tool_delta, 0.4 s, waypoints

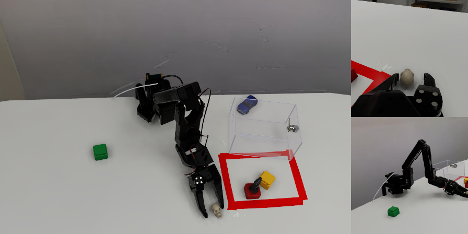R 131 716 295, 46 37 -81, -87 0 -49, 36. Camera 730, 5 79 61, 100 -6 0

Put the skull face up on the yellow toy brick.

R503498494500453500502
